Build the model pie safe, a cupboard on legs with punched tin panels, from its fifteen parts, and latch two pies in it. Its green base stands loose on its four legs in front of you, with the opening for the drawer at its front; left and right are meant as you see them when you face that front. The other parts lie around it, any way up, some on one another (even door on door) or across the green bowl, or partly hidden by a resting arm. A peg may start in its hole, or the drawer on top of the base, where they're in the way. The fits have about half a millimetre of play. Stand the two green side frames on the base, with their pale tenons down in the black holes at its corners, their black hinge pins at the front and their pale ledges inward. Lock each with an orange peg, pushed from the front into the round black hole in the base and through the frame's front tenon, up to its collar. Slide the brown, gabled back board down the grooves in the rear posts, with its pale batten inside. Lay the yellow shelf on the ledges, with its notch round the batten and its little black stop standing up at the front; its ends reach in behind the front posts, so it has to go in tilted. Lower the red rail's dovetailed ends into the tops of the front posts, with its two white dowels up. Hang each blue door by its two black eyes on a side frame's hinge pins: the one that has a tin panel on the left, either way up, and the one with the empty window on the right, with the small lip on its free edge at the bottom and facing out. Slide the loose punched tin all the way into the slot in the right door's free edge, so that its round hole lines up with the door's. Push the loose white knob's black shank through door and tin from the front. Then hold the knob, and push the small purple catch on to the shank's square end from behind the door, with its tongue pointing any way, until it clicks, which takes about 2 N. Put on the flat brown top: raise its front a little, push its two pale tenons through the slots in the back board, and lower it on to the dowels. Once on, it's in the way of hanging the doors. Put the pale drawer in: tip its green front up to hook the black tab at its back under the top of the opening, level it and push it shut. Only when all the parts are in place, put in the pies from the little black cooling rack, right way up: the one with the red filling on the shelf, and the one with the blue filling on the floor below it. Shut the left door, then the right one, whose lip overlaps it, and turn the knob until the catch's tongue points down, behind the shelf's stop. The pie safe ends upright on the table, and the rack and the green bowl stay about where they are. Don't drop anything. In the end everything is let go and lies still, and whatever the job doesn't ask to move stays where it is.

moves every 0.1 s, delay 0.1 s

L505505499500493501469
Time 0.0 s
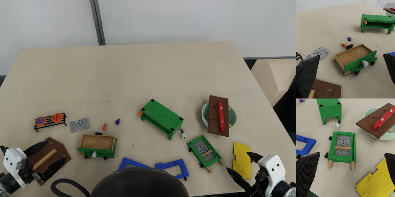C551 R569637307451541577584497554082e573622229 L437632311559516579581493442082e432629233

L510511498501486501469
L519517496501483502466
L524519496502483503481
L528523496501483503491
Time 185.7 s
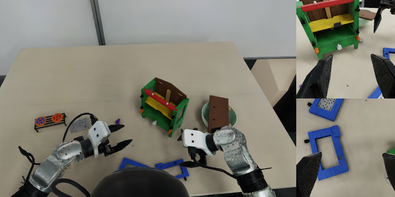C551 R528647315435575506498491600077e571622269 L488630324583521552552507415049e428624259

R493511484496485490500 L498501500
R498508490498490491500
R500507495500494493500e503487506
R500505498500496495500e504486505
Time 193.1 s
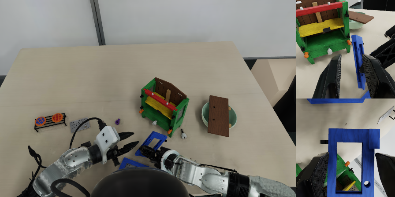C551 R503646318444559558422438488059e572612275 L495628319582522552552506415027e429624259

R494497504514493497490
R495498504513493498490
R494497504514492498490
R495498504513493498490
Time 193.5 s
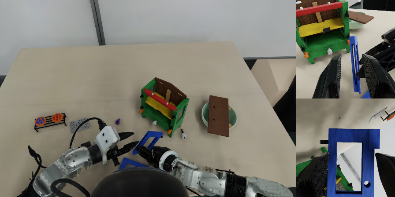C551 R500645320439550562423443470059e571614275 L495628319582522552552506415027e429624259

R494497504513492498490
R493497505514492498490
R494498505513493498490e497508499
R496498503508496498490
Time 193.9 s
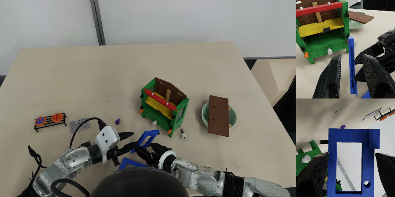C551 R498645321434541563426451454059e571615275 L495628319582522552552506415027e429624259

R499497502504498499490
R499496502
R500496502
R500497502
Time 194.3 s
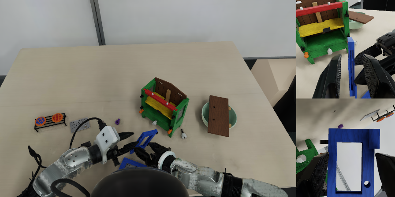C551 R498645321433540562427453450059e570616275 L495628319582522552552506415027e429624259

R500497501
R500497501
R500498501
hold
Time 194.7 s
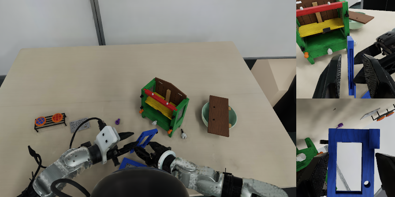C551 R498645322433539563427454450059e570616275 L495628319582522552552506415027e429624260

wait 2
L506502504
L511503508
L512506510
L505507507
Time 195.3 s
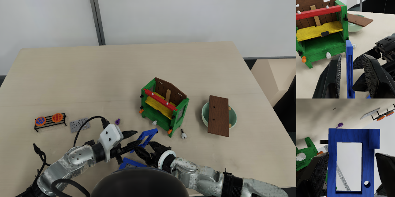C551 R498644322433539563427454450059e570616275 L498627320583520552552505415027e430625262

L504506505
L504504505
L506504506
L506504506
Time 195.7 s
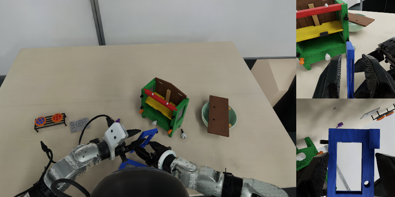C551 R498644322433539563427454450059e570616275 L500628322583521552552505415027e433626264

L506504506
L505504506
L503504504
L501503502
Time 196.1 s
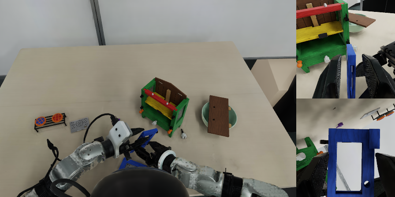C551 R498644322433539563427454450059e570616275 L502629324583521552552505415027e434627266

hold
L499500501500499500474
L499500501500500500474
L500500501500500500487
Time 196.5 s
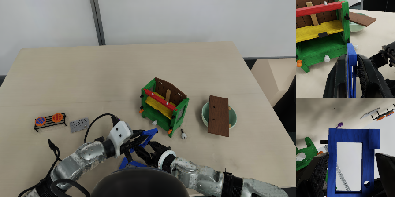C551 R498644322433539563427454450059e570616275 L502630324582522552553505415011e435627267

L500500500500501500492
L500500500501500500492
L500500500501500500492
hold
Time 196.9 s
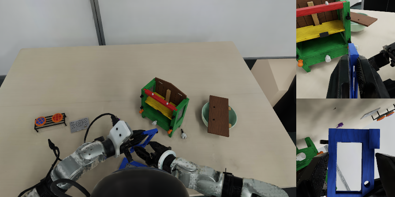C551 R498644322433539563427454450059e570616275 L502630324582521553553505415009e435627267

hold
hold
hold
R499500500500500500523
R500500500500500500523
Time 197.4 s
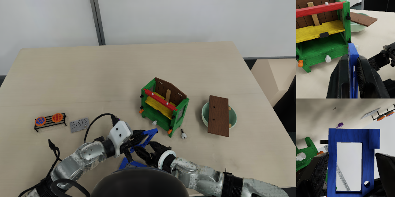C551 R498644322433539563427454450060e570616275 L502630324582521553553506415009e435627266

R500500500500500500519
hold
hold
hold
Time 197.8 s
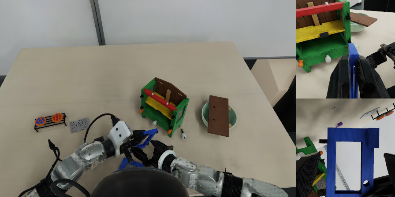C551 R498644322432538563427454450080e571616274 L502630324582521553553506415009e435627266

hold
R507497493
R514493486
R516493485497502504500
R511494487495503509500
R510496490493505514500
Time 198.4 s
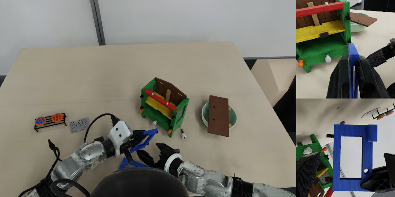C551 R503643318433539563427453451080e574613270 L502630324582521553553506415009e435628266

R512497491493507517500
R514497493493508519500 L502498499503494497492
R514495495493508520500 L504495499506489493492
R514493496493508521500 L508490498508485491492
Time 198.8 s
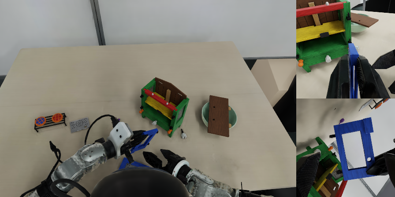C551 R507642315432531566434435463080e577613264 L503630324581519556556505417009e436629265

R514493496494508521500 L509487499509484491492
R514491497495509521500 L511486498510484491492
R514490498495509521500 L511487497510484491492
R514488499496509521500 L513486497509484491492
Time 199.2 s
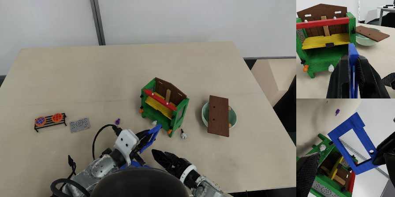C551 R512639314432519571450417474080e579613259 L506626324569503572572506431009e441636261

R514488499496509521500 L514486496509484491492
R514486499497509521500 L515488496509485492492
R514484500498509521500 L515490497509485492492
R514482501498509521500 L515492498508486493492
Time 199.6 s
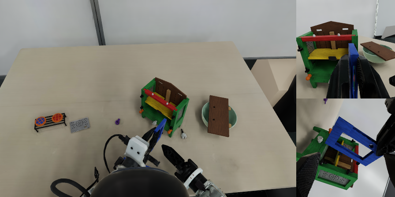C551 R517634314437505578470406482080e580614255 L511621324553487584585503447009e451641260

R515481501498509521500e500505486 L515494498507487493492
R516478502499510522500e500504486 L516497501506489495492
R516473503500509522500 L518499504506491496492
R517468506502508519500 L513500503504495498492
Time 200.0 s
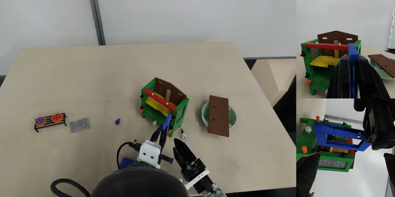C551 R522627315447491585493401485080e580614251 L515619325537476590593499462009e461644260

R520468507501508517500 L508501500
R516474506501506513500 L504500497
R517474507503504507500e503490493 L505498496
R519472509505503501500e504483494 L505498496
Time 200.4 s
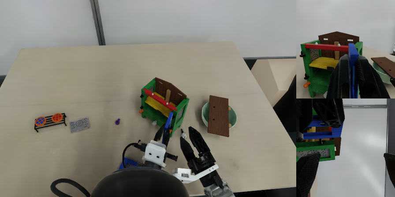C551 R529616318458480589510402483080e581611249 L517619326533474591594499466009e464644260

R521468511506502498500 L504498496
R515478508504501499500 L503498497
R515482507505500494500 L502498498
R517483508507499487500 L501499499
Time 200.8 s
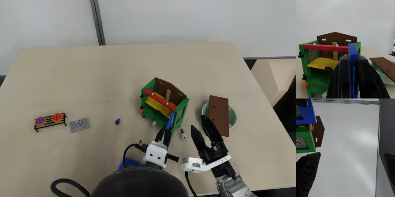C551 R535606321459475588507403476080e582604248 L518619325534474590594499465009e464644260

R517485509508497481500
R515486508509496481500
R512489505508495481500
R511491504508495480500
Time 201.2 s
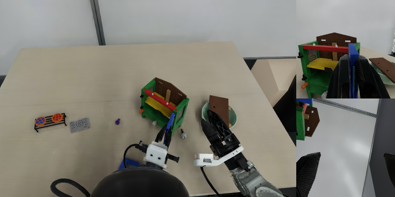C551 R540603324451478584488406468080e583593248 L518619325534473590594499465009e464644260

R508493502508494478500
R507495501507494477500
R507501498504495477500
R508504497503495477500
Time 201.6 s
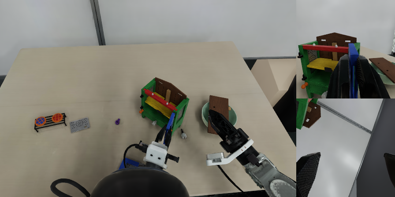C551 R542601324440485578468415459080e582590246 L518619325534473590594499465009e464644260

R507507495501494477500
R507510495500495477500
R507512493499495477500
R506513492499495477500
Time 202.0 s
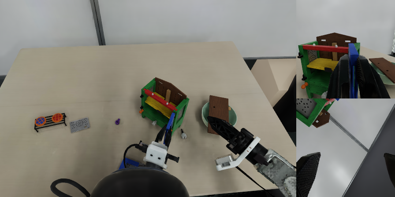C551 R543604322431501573450427453080e582591244 L518619325534473590594499465009e464644260

R506516489498495477500
R505518487497496477500
R505520484495496477500
R502522481494495478500
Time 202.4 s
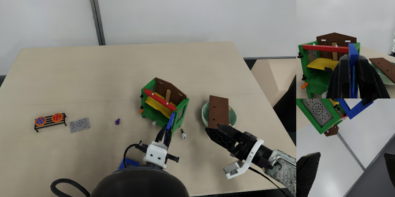C551 R544609317429521568435443450080e582591241 L518619325534473590594499465009e464644260

R501521481495497485500
R500519483497499491500
R500516486498500496500
R500514488498501497500
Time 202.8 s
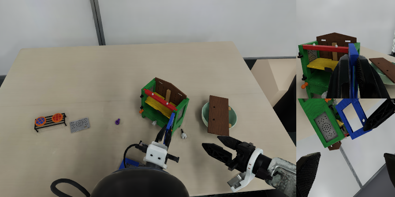C551 R544615311431535563429452449080e582593237 L518619325534473590594499465009e464644260

R501512491
R501510492
R502509494499501499500
R503509494
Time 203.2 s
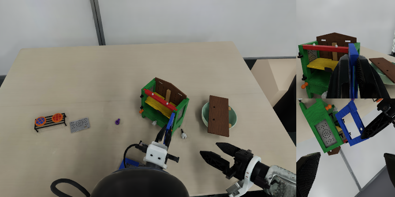C551 R543618308432537563428454449080e582595234 L518619325534473590594499465009e464644260

R502509494498501499500
R502509493
R502507495
R503505498
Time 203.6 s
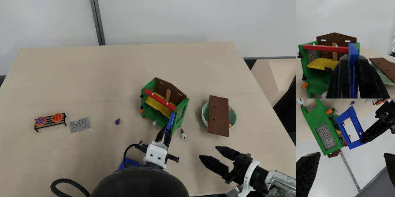C551 R543620306432538563427455448080e581596232 L518619325534473590594499465009e464644260

R503504499
R503504499
R503504499
R503504499
R503503500
R502501500
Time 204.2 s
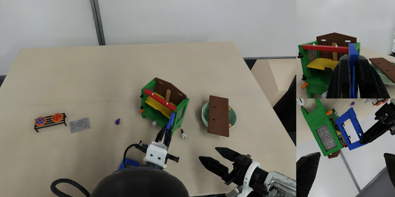C551 R543620305432538563427455449080e581596232 L518619325534473590594499465009e464644260

hold
hold
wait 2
L502500502
L503501505
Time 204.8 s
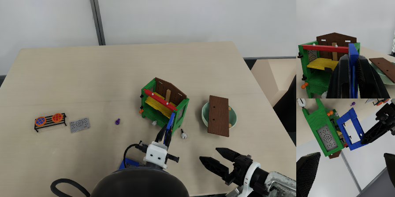C551 R543620305432538563427455449080e581596232 L518619325534473590594499465009e464644261

L502503504
L500505503
L500505501
L500505500
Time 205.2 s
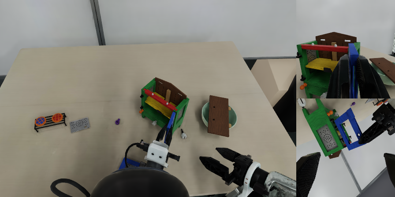C551 R543620305432538563427455449080e581596232 L519620326534473590594500465009e465644261

L500503500
L500502500
L500502499
hold
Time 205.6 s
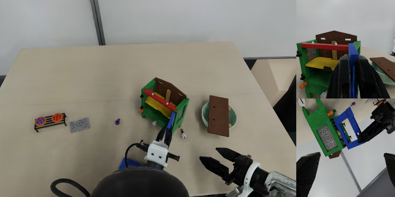C551 R543620305432538563427455449080e581596232 L519620327533473590594499465009e465644261

hold
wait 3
L500501500
L500502500
L501503500
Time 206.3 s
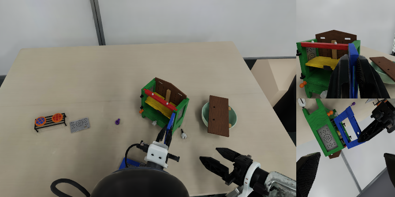C551 R543620305433538563427455449080e581596232 L519621326533473590594499465009e465644261

L501505501
L500504501
L500504500
L500504500
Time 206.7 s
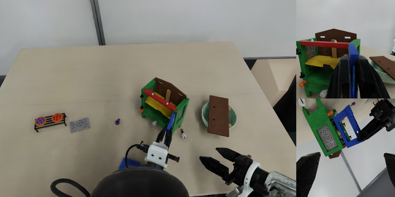C551 R543620305433538563427455449080e581596232 L519622326533473590594499465009e465644260

L500505500
L500507500
L500509500
L501509500
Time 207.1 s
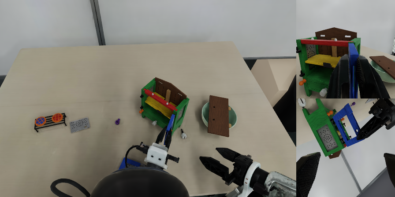C551 R543620305433538563427455449080e581596232 L518623326533473590594499465009e465644260

L501506500
L501503500
hold
hold
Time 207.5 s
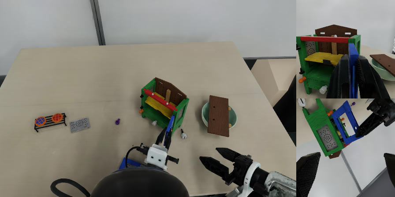C551 R543620305433538563427455449080e581596232 L519624326533473590594499465009e465644260

L501501500500500501523
L500501500500500501523
L500501501500499500517
hold
hold
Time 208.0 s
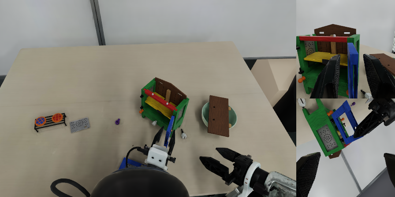C551 R543620305433538563427455449080e581596232 L519625326534473590594500465030e465644260

hold
hold
L494502487
L489506473
L479510471501501499511
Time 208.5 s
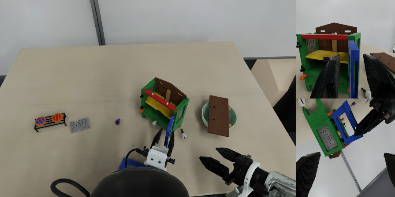C551 R543620305433538563427455449080e581596232 L518626324533474591594499466030e463645258

L472510478501501499511
L477507487501501499507
L475506496501501498512
L469509504500500499511
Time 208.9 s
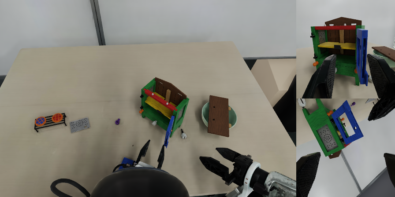C551 R543620305433538563427455449080e581596232 L509630317533473590594500466043e455645250

L461515508499500499506
L474510506
L473511508495496499511
L468513510491493499511
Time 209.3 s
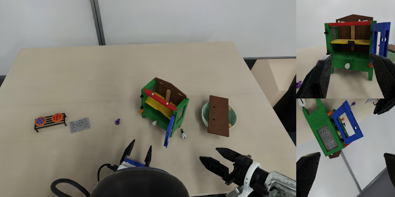C551 R543620305433538563427455449080e581596232 L499633318533473590594500466052e448643248

L461516512488491500507
L460516514487490500512
L460516515486489500511
L467514512488490499506
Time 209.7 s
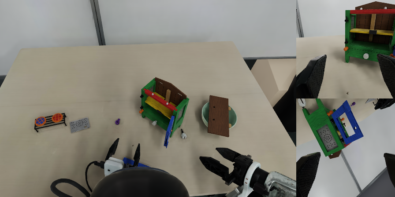C551 R543620305433538563427455449080e581596232 L487638322523484596597496476068e444641245

L466514512487489499512e494497494
L463516513486488500512
L468513511488490500507
L468514512487490500500
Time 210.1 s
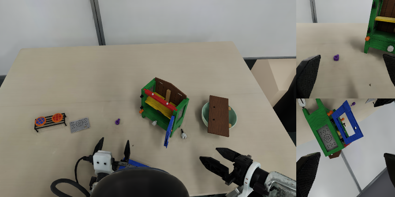C551 R543620305433538563427455449080e581596232 L476642326511498599599492489081e441639244

L464515513485488500500
L471512510488491501500
L470512511488490500500
L466514513486488500500
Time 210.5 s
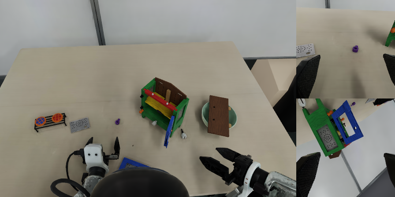C551 R543620305433538563427455449080e581596232 L466647329500513599600491501081e439638246

L472510510489490500500
L471513510488490501500
L466514512486488501500
L462516514484486501500
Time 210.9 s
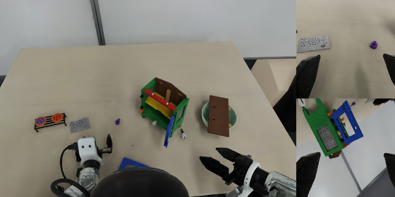C551 R543620305433538563427455449080e581596232 L458650333489526596599492514081e438637249

L465516512484487500500
L471514509487489500500
L476511507490491500500e503499511
L480509506493493500500
